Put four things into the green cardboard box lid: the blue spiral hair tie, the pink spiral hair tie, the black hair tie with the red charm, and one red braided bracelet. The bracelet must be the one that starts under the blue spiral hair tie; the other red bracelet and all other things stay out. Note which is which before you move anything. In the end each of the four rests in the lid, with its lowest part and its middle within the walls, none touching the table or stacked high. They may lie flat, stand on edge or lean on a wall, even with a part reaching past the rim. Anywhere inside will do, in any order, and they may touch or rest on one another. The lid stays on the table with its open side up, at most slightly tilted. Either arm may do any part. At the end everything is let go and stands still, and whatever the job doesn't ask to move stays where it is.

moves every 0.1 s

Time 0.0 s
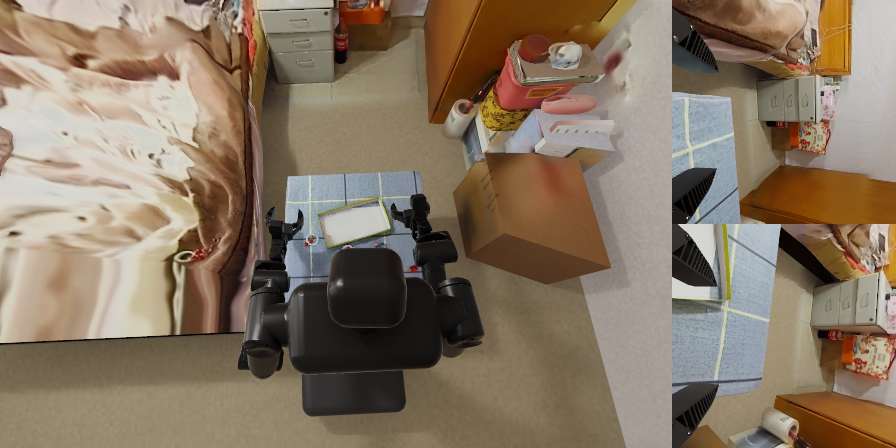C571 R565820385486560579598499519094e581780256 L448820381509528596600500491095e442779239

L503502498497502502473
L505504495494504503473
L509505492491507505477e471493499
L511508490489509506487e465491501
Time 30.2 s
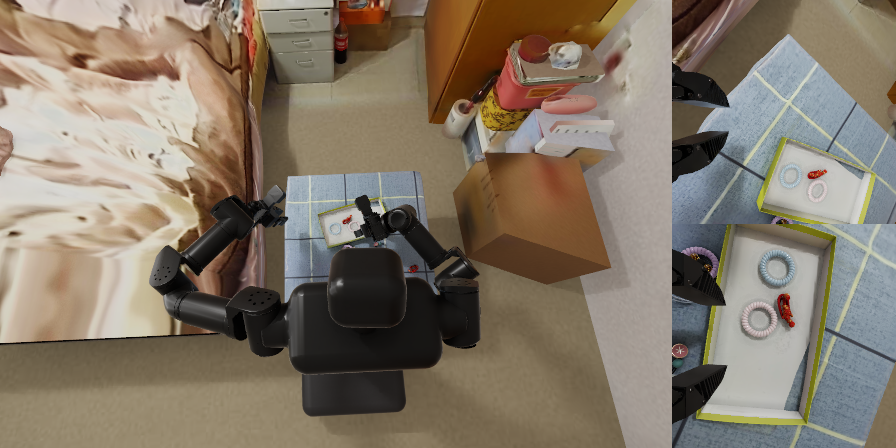C571 R527843361488596524590500543064e589772298 L444823370534590528563500422027e390734285

R527499477496502498500
R527500477496502498500
R524502481497502499500e525494492
R519504484497501499500e524492496
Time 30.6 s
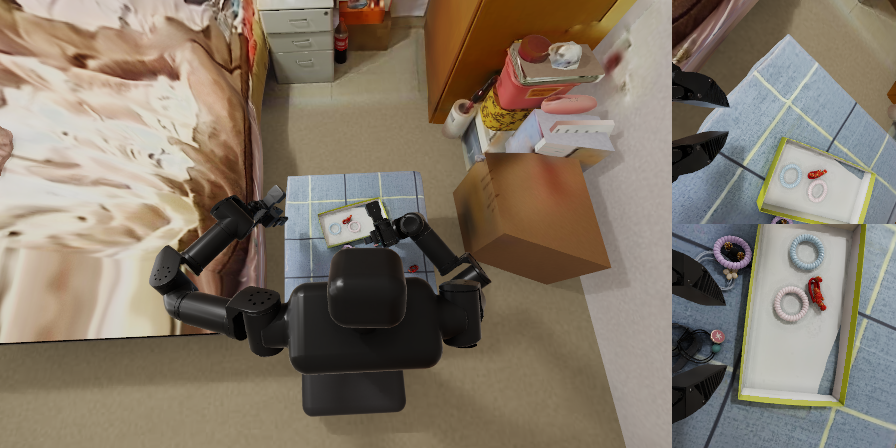C571 R537843353491598519592501540064e597771293 L444823370534590528563500422027e390734285

R517504486498500498500
R511502490498501499500
R509503491
R506505495
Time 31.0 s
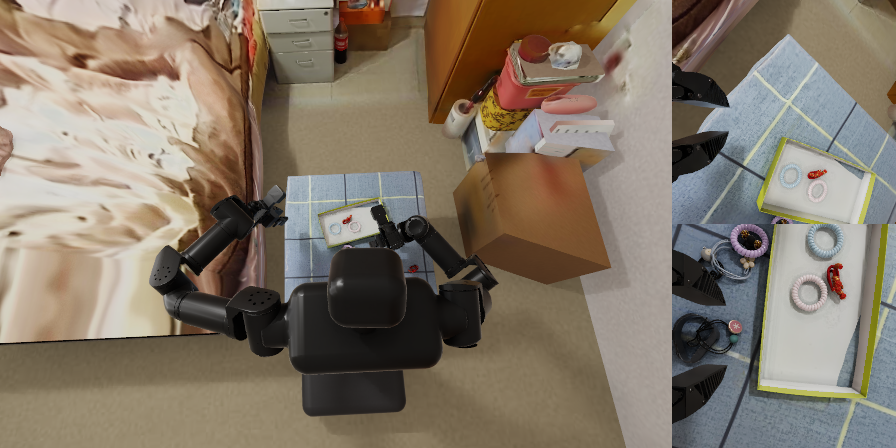C571 R543845349493598517592500539064e603769291 L444823370534590528563500422027e390734285

R503506496e508495502
R500506496e507495504
R500506497
R500506498499500500500
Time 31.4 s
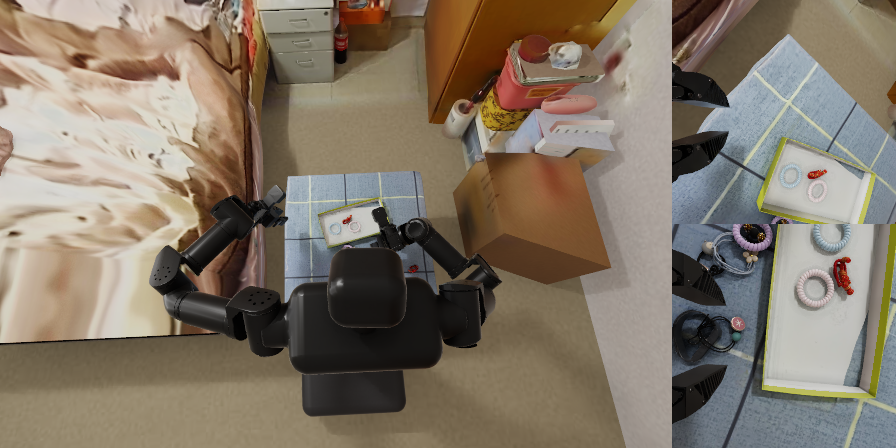C571 R544847347494598517592499539064e605768291 L444823370534590528563500422027e390734285

R501506498
R499504498
R497502499
R497501498
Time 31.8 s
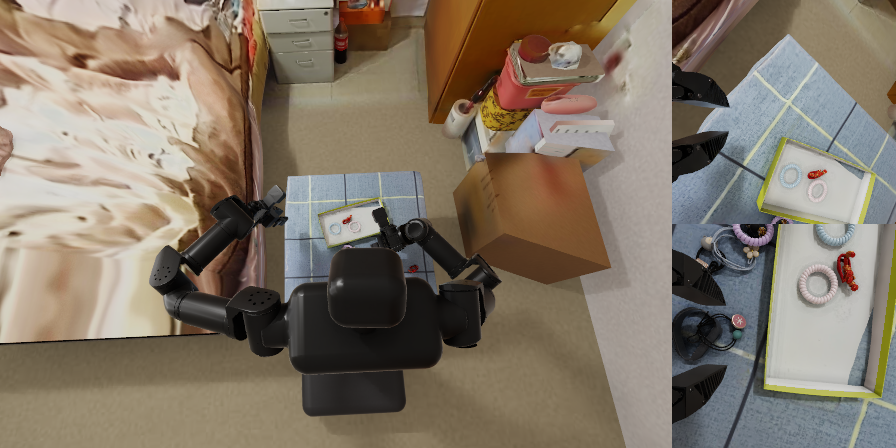C571 R545849347494599516592499538064e605768291 L444823370534590528563500422027e390734285

R498500498
R498500499
R498500499
R498500499
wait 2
R499509500500498501500
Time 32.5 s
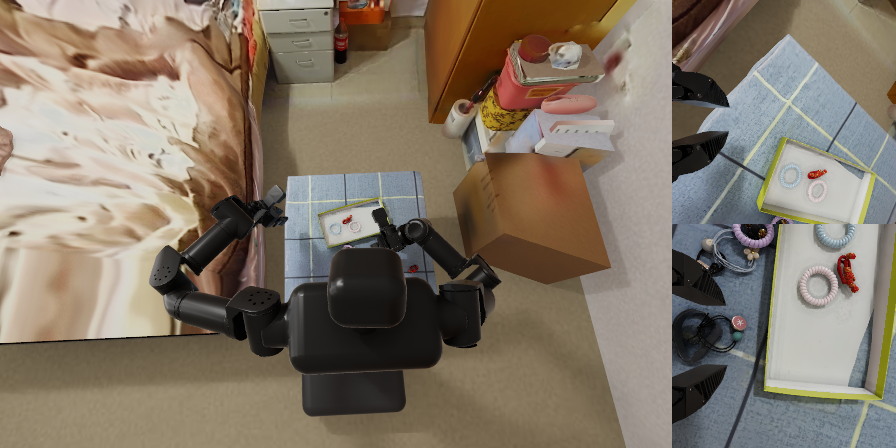C571 R544849347493598516592500539064e604768291 L444823370534590528563500422027e390734285

R500519501500496500500
R502521500500497499500
R501518501
R501513500
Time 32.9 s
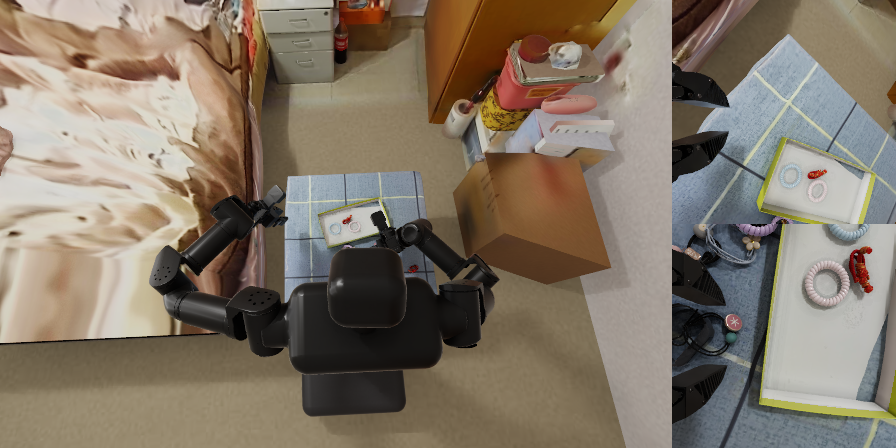C571 R544857347493598516591500542064e604769292 L444823370534590528563500422027e390734285

R500509500
R500504501500500500473
R500502501500500500474
R501500502500500500479
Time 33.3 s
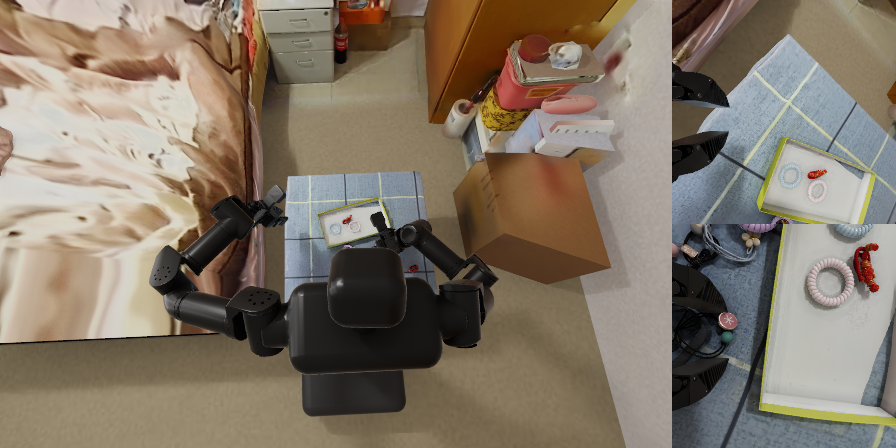C571 R544858347492598516591500542050e603769292 L444823370534590528563500422027e390734285

R501500502500500500489
R501500502500500499489
R502500501500500499489
R501495501
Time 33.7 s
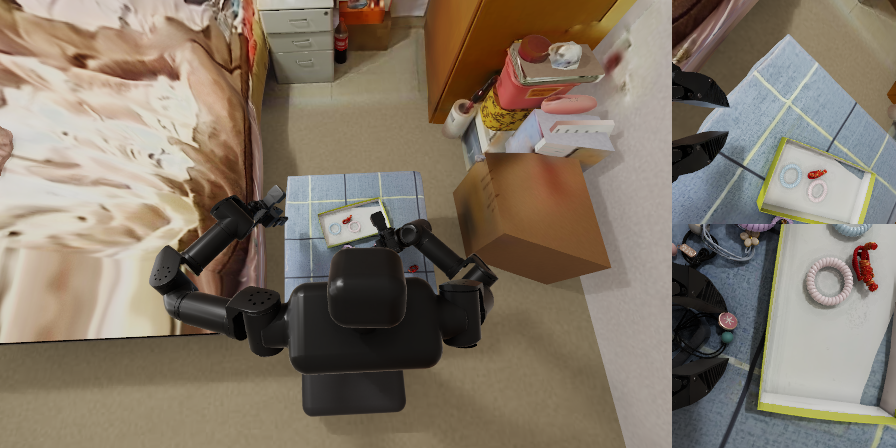C571 R544858347493599515591500542049e603769292 L444823370534590528563500422027e390734285

R501490500
R501480502
R501474502
R501470502
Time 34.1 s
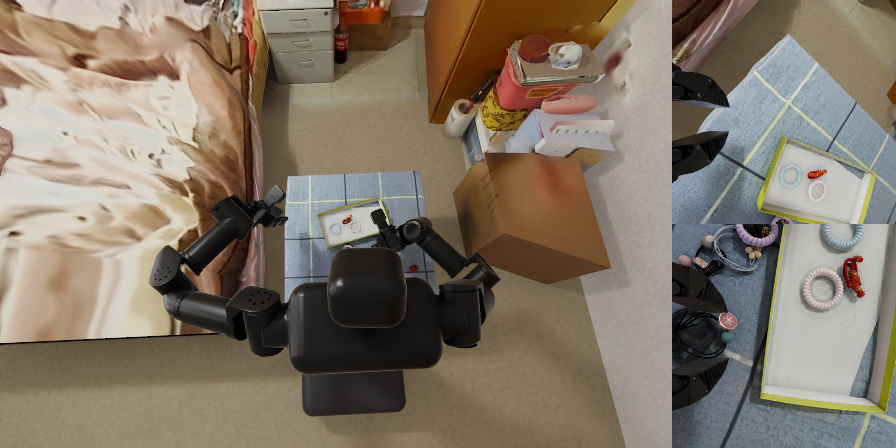C571 R544850347493599515591500542049e604768292 L444823370534590528563500422027e390734285

R501468501
R502480501
R501493502
R502500500
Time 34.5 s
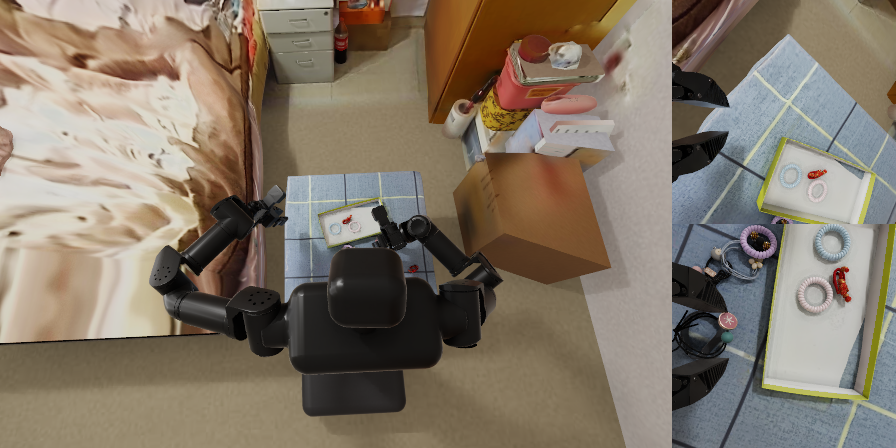C571 R544843347493599515591500542049e605767293 L444823370534590528563500422027e390734285

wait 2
R497500509501501500490
R493500519502501501490
R488499529503501502490
R486499533503501502490
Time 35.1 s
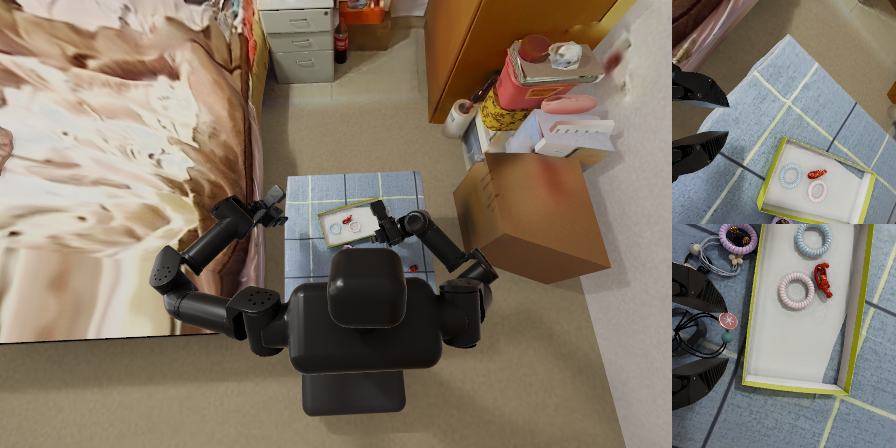C571 R542844355492598519591500541049e602767297 L444823370534590528563500422027e390734285

R488499526e491494520
R488499526502500501490e491493520
R487500531503500501490
R486499530503501502490
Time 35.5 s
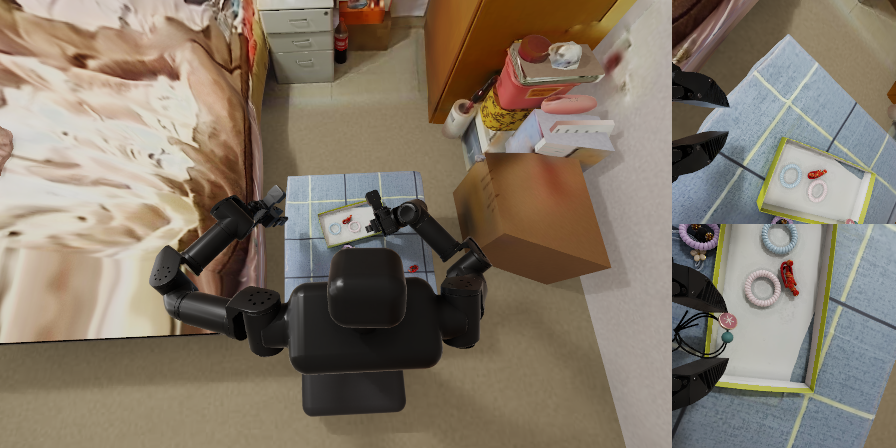C571 R537843367491597522591500540049e597765305 L444823370534590528563500422027e390734285

R486500530503501502490
R486501533503501502490
R486500530503501502490
R489509525503501501490
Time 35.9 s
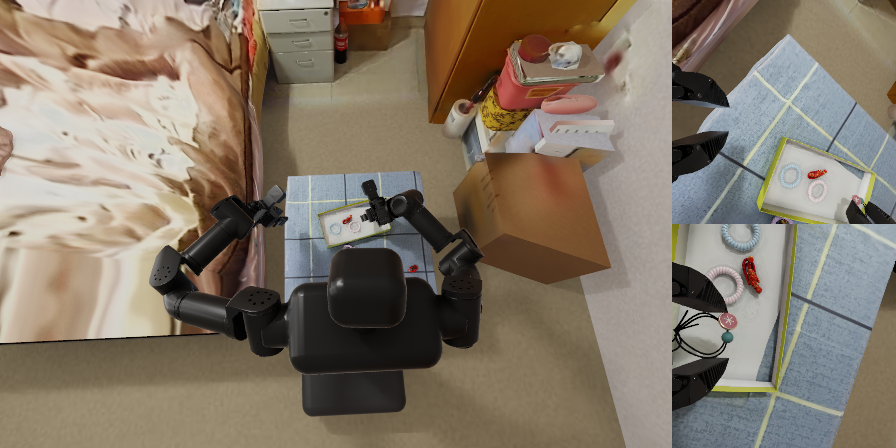C571 R532844379489596527592500539049e591763311 L444823370534590528563500422027e390734285

R491517519
R493518515501500501490
R496509510
R499509503
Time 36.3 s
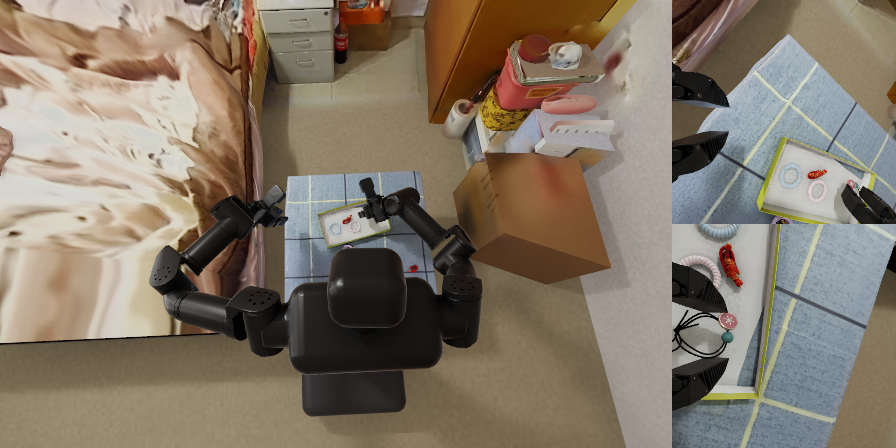C571 R531850384488595528592500539049e587762314 L444823370534590528563500422027e390734285

R498512501
R499513500
R499510500
R498507501
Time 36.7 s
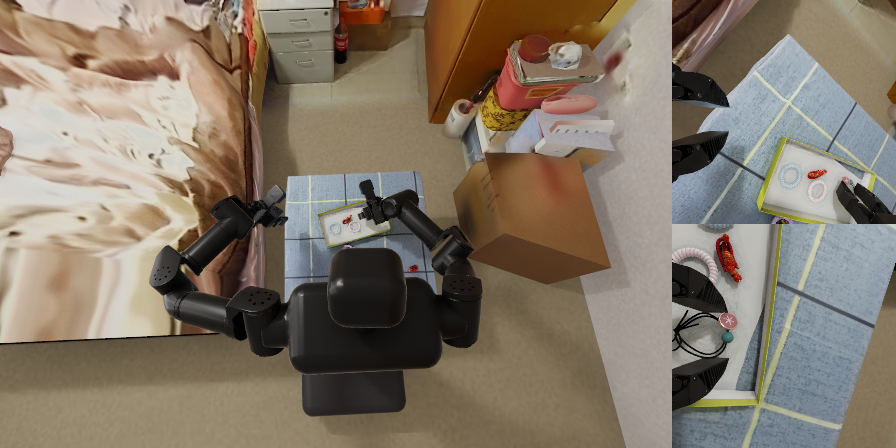C571 R531854384488595528592500539049e586763314 L444823370534590528563500422027e390734285

R498506501
R498506501
R499507501
R498505500
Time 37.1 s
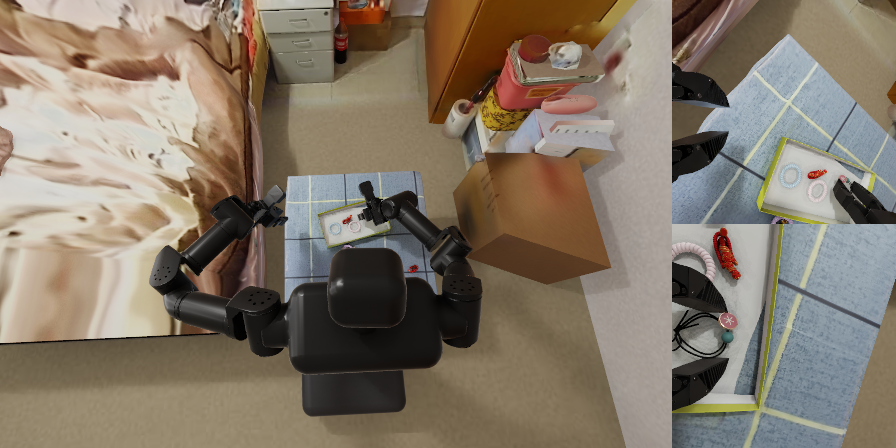C571 R530857384488595528592500539049e584763314 L444823370534590528563500422027e390734285

R498501500500500500514
R498498501500500500511
R499499501500500500509
hold
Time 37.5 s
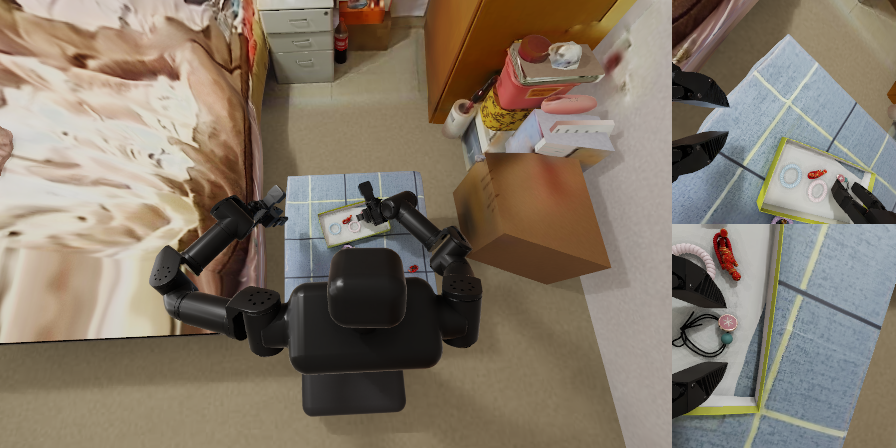C571 R530857384488595528592500539058e584763314 L444823370534590528563500422027e390734285

hold
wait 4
R500488500
R500476500
R505462500
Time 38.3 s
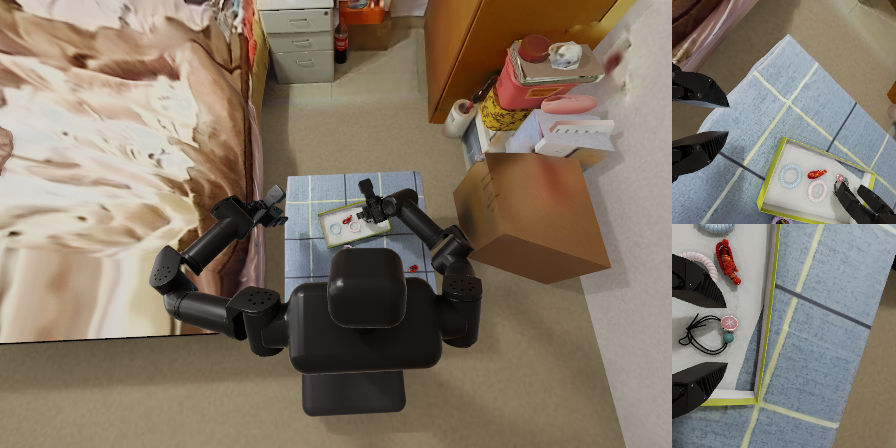C571 R530853384489595528592500539059e585762314 L444823370534590528563500422027e390734285

R511456499
R524457498
R533461495
R539467494
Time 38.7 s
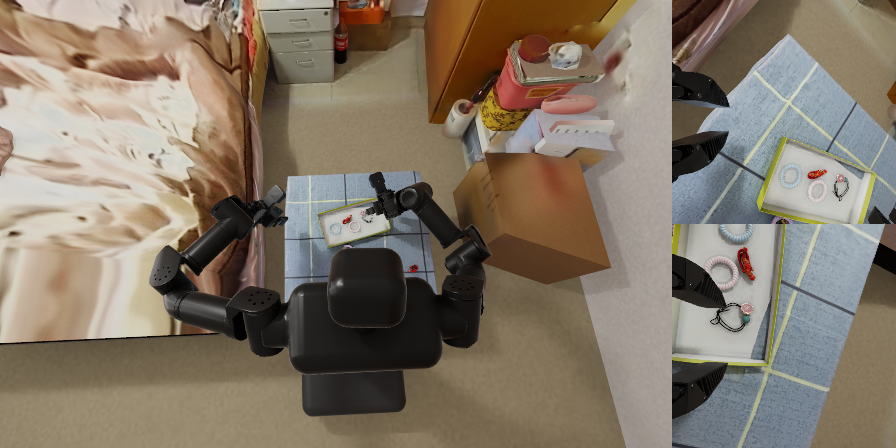C571 R541834382488595528592500539059e597760312 L444823370534590528563500422027e390734285

R536469494
R529476495
R522481497
R510491497e514491499
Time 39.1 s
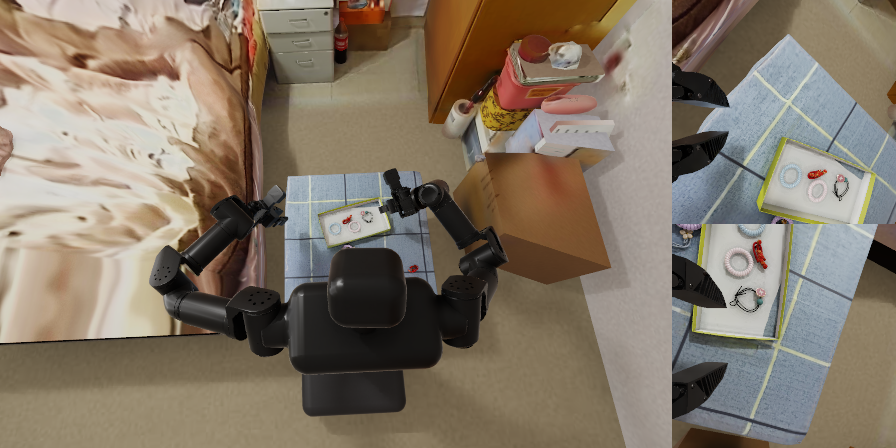C571 R550825380488595528592500539059e606757309 L444823370534590528563500422027e390734285

R504498499e509493501
hold
R499500498
hold
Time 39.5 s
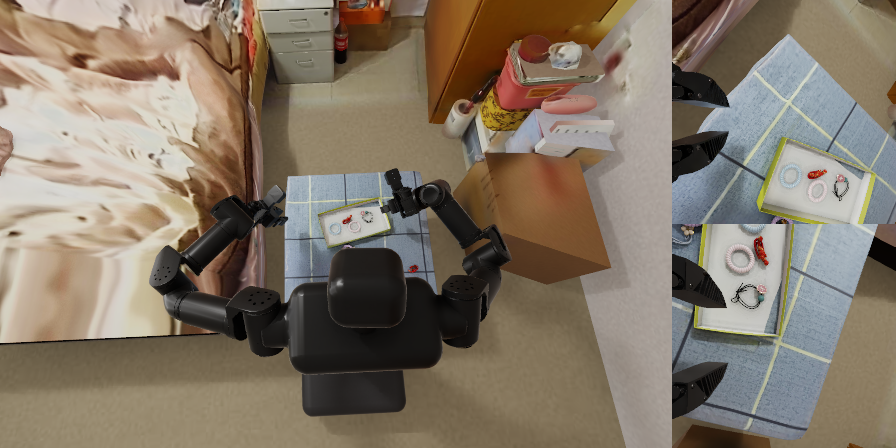C571 R552825380489595528592499538059e608755309 L444823370534590528563500422027e390734285

R498500499
hold
hold
hold
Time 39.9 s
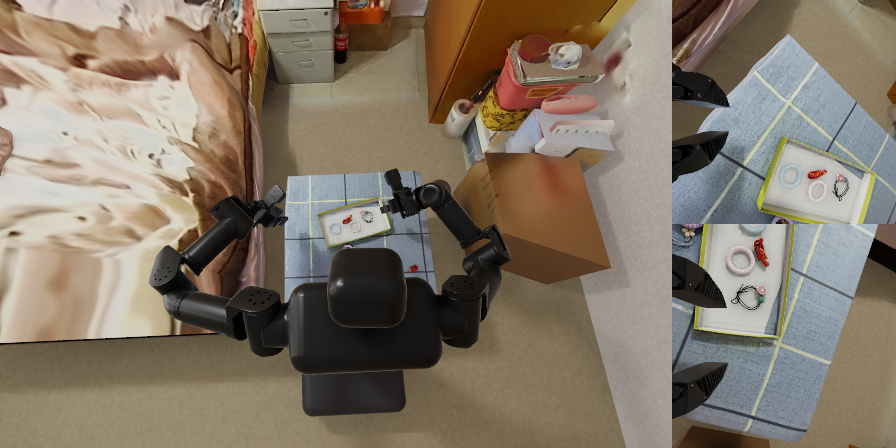C571 R552825380488595528592500539059e608755309 L444823370534590528563500422027e390734285

hold
hold
hold
hold
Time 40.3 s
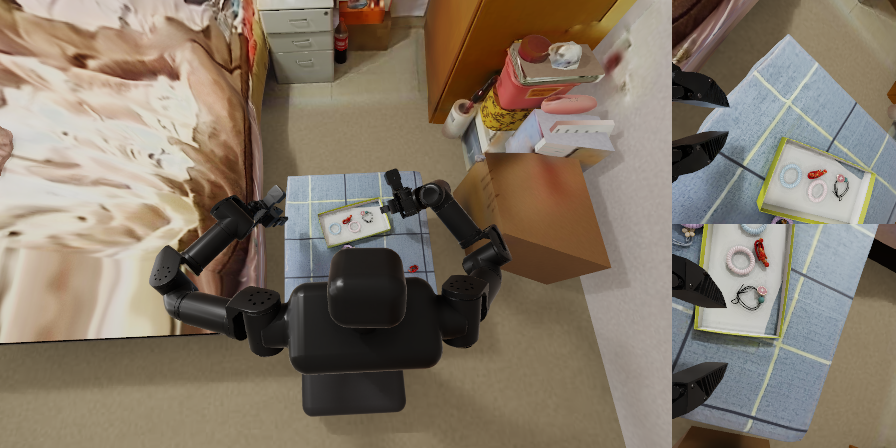C571 R551825380488595528592500539059e608755309 L444823370534590528563500422027e390734285

hold
hold
hold
hold
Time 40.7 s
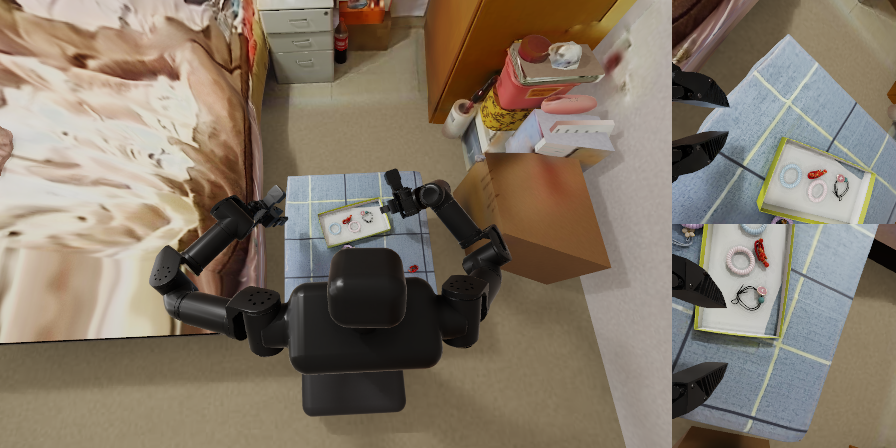C571 R551825380488595528592500539059e608755309 L444823370534590528563500422027e390734285

hold
hold
hold
